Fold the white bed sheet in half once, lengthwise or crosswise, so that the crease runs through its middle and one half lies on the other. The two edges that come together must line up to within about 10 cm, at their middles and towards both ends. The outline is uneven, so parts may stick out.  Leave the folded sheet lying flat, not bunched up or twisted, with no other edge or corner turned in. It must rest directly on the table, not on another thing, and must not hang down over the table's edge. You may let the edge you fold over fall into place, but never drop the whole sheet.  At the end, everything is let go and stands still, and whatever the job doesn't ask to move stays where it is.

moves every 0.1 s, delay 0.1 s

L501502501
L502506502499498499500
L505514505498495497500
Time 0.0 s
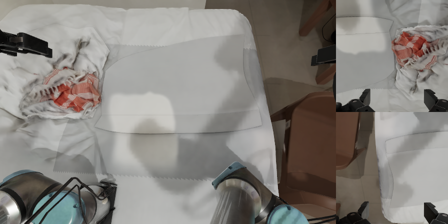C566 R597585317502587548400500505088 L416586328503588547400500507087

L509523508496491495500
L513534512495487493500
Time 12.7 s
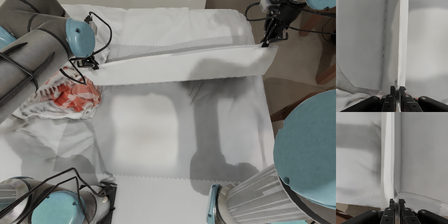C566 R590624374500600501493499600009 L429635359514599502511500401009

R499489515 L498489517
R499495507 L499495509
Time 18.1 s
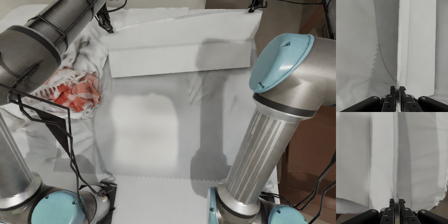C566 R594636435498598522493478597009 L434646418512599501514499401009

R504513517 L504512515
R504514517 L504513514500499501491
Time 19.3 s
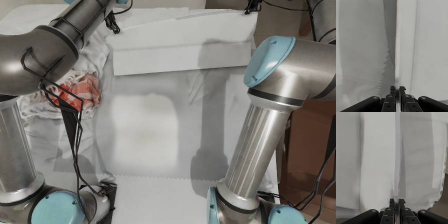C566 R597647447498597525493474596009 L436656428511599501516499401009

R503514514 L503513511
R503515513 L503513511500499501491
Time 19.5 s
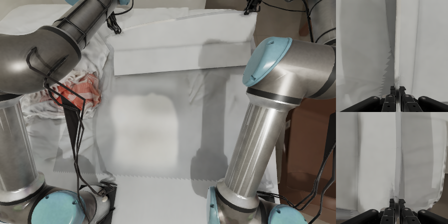C566 R597649449498597526493474596009 L436658429511599501517499401009

R503517513 L503514511
R503518514 L503515512500499502491
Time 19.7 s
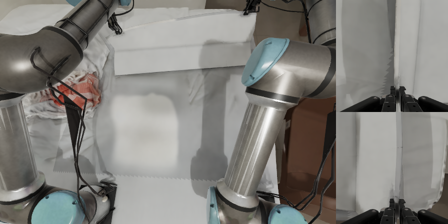C566 R597650450498597526493474596009 L436659430510599501517499402009

R502519514 L503516512
R502515512 L503512509
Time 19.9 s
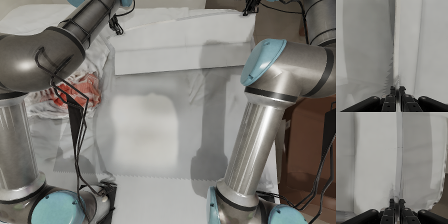C566 R597653452498597526493474596009 L437661432510600501518499402009

R502516511 L502513509
R502517511 L502513508500499502491
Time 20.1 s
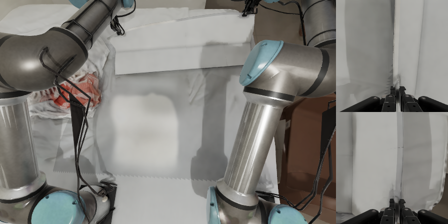C566 R598655453498597526493474596009 L437663433509600501518499402009

R502518511 L502514509
R502520512 L502516509
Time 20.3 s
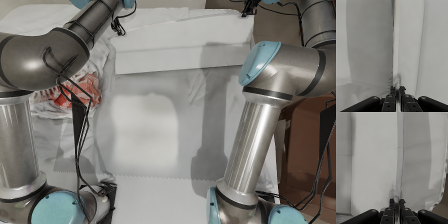C566 R598657455498597526493474596009 L437664434509600501518499402009

R502520512 L502516509500499502491
R502521511 L502517508
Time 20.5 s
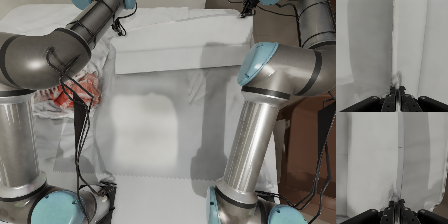C566 R598659456498597526493474596009 L437666435508600501519499402009

R501521510 L502516507500499502491
R501520509 L502516507
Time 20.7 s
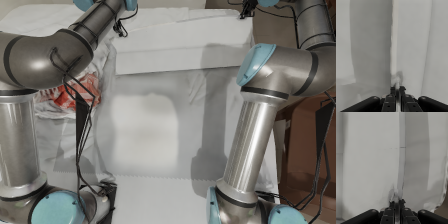C566 R598662457498597526493474596009 L437668436507600501519499402009

R501519508 L501515506500499502491
R501517508 L501513505
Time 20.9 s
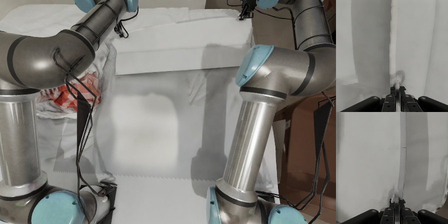C566 R598664458498597526493474596009 L438670437507600501520499402009

R501516507 L501512505
R501513506 L501510504500499502491
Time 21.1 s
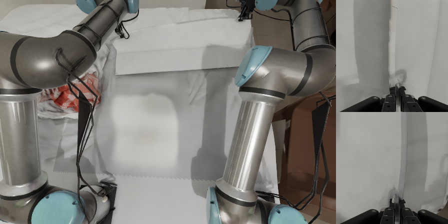C566 R598667459498597526493474596009 L438672437506600501520499402009

R501512505 L501509503
R501511504 L501509503
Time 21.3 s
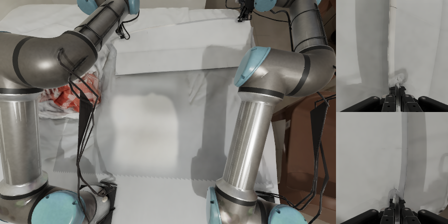C566 R598668460498597526493474596009 L438673438506600501520500402009

R501510503 L501508502
R501509503 L501508502
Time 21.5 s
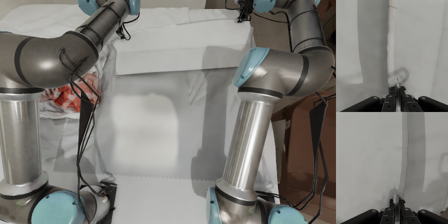C566 R598670461498597526493474596009 L438674438505600501521500402009

R501509502 L501507501
R501508502 L501506501500500501491
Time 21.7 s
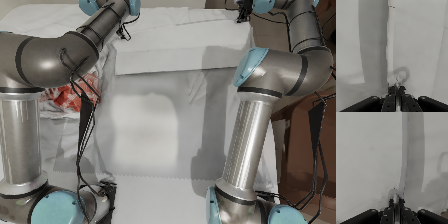C566 R598671461498597526493474596009 L438675438505600501521500402009

R501507502 L501506501
R501507502 L500506501
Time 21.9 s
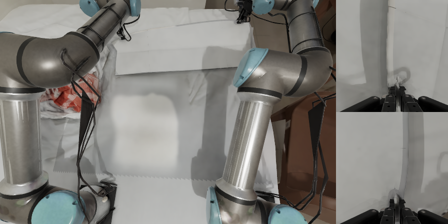C566 R598672461498597526493474596009 L438676439505600501521500402009

R501507502 L500505501
R501506502 L500504501
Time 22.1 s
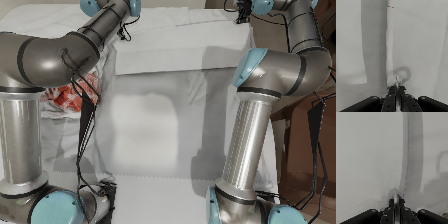C566 R598673461498597526493474596009 L438676439504600501521500402009

R501504501 L500504501
R501504501 L501503501500500501491
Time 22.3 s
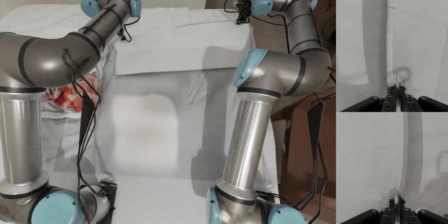C566 R598674461498597526493474596009 L438677439504600501521500402009

R501504501 L501503501
R501504501 L501503500
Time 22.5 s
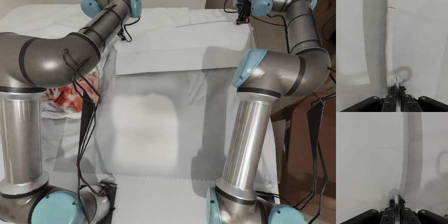C566 R598674462498597526493474596009 L438677439504600501521500402009

R501505501 L501503500
R501505501 L501503500
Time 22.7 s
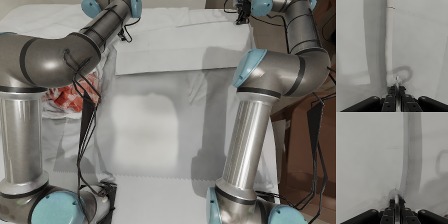C566 R598674462498597526493474596009 L438678439503600501521500402009

R501505501 L500503500
R501504501 L500503500
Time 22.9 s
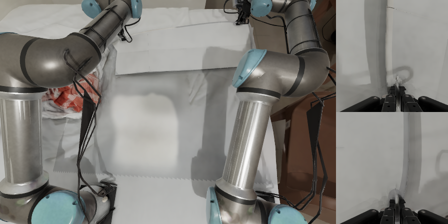C566 R598675462498597526493474596009 L438678439503600501521500402009

R501504501 L500503500500500501491
R501504501 L500503500
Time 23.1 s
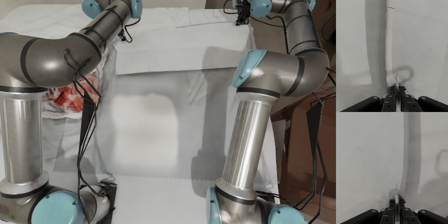C566 R598676462498597526493474596009 L438678439503600501521500402009

R501503501 L500502500
R501502501
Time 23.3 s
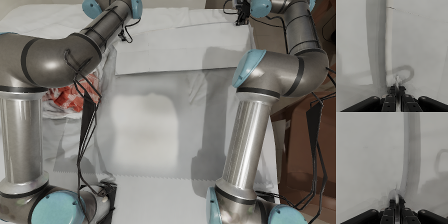C566 R598676462498597526493474596009 L438679439503600501521500402009

hold
hold
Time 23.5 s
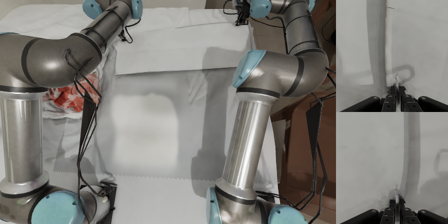C566 R598676462498597526493474596009 L438679439503600501521500402009

hold
hold
R501498500500500500535 L501498499500500500535
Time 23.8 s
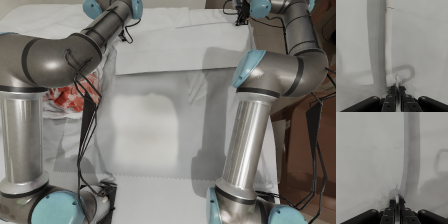C566 R598676462498597526493474596009 L438679439502600501521500402009

R501497500500500500535 L501496500500500500535
R501493499500500500535 L500492499500500500535
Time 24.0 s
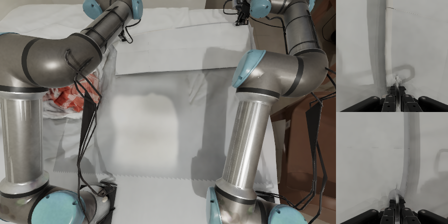C566 R598676462498597526493474596009 L438679439502600501521500402009

R501490498500500500535 L500488499500500500535
R500475495500500500528 L500473496500500500525
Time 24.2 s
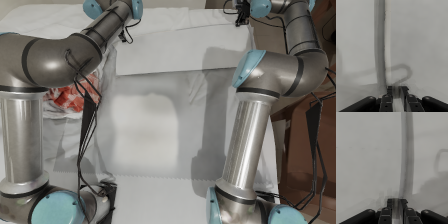C566 R598676462498597526494474596025 L438679439502600500521500402025

R500460492500500500511 L500457494500500500511
R499442480 L500441482
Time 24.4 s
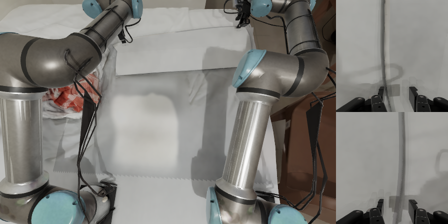C566 R598674462498597526494474596044 L437677439502600500521499402044

R499431469 L500428471
R498426455 L500423458
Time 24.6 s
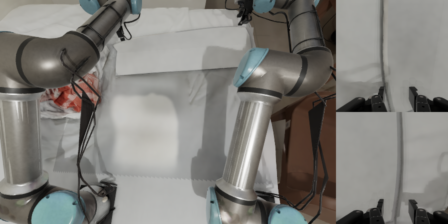C566 R598668460498597526494474596044 L437671437502600500521499402043

R498443461 L499440463
R497444454 L499441456
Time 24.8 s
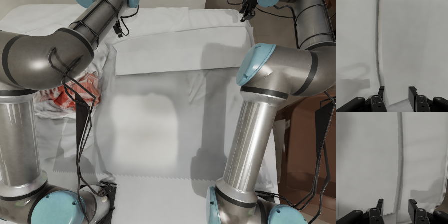C566 R598659456498597526494474596044 L437662433502600500521499402043

R497445448 L499443449
R496442439 L498440440
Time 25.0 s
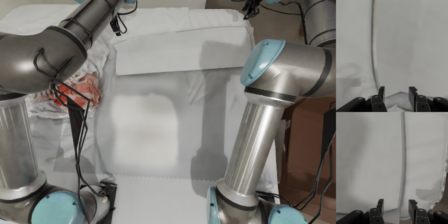C566 R598653451498597526494474596044 L437656428502600500521499402043

R496439432 L498437433
R497453445 L498451447
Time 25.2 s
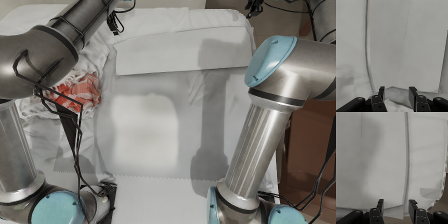C566 R597646444498597526494474596044 L437649421502600500521499402043

R496453443 L498451445
R497456446 L498454447
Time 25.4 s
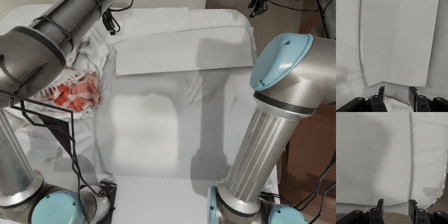C566 R597639437498597526494474596044 L436642413502600500521499402043

R497455445 L499453446
R497465457 L499463458
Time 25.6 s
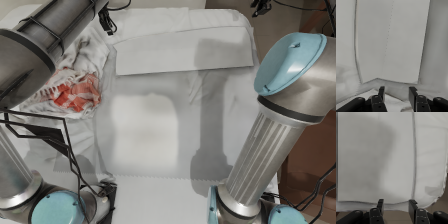C566 R597634430498597526494474596044 L436637407502600500521499402043

R498476470 L500474472
R498486482 L500484484
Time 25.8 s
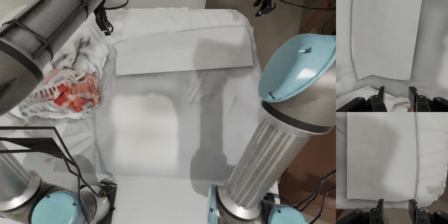C566 R596629425498597526494474596044 L436632402502600500521499402043

R498493490 L500491492
R499497495 L500495496
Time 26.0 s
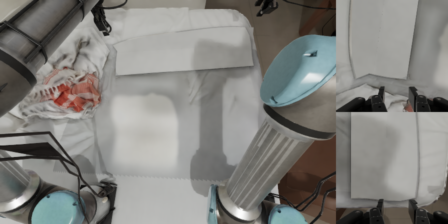C566 R596627422498597526494474596044 L435630399502600500521499402043

R499499497 L501496498
R499499498 L501497499
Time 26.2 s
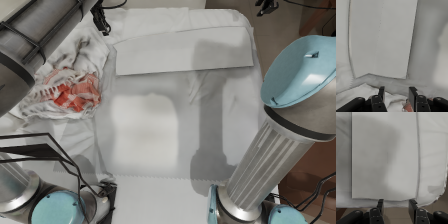C566 R596627422498597526494474596044 L435630399502600500521499402043

L501498500
hold
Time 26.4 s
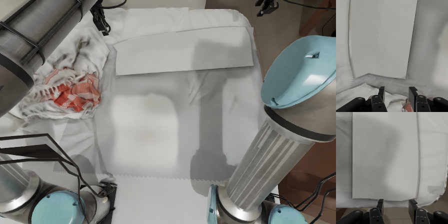C566 R596626421498597526494474596044 L435629398502600500521500402043

hold
hold
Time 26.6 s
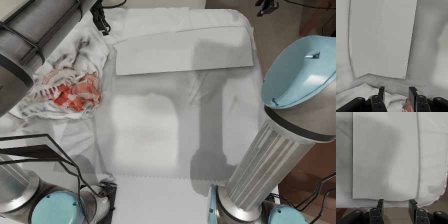C566 R596626421498597526494474596044 L435629398502600500521500402043

hold
hold
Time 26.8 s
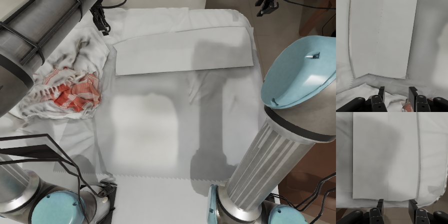C566 R596626421498597526494474596044 L436629398502600500521500402043

hold
hold
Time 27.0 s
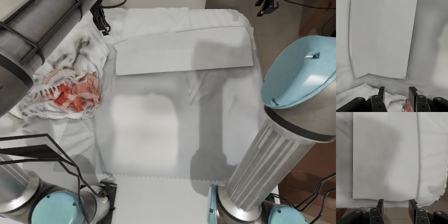C566 R596626421498597526494474596044 L436629398502600500521500402043

hold
hold
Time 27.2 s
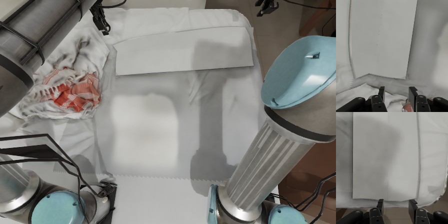C566 R596626421498597526494474596044 L436629399502600500521500402043

hold
hold
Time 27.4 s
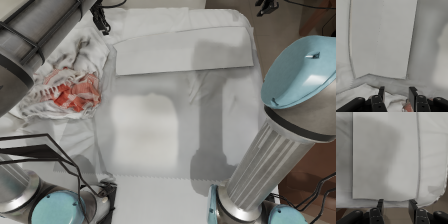C566 R596626421498597526494474596044 L436629399502600500521500402043

hold
hold
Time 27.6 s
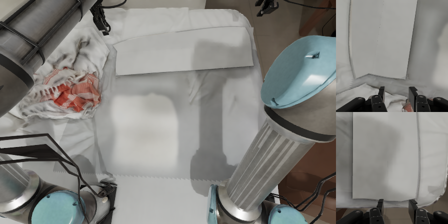C566 R596626421498597526494474596044 L436629399502600500521500402043

done
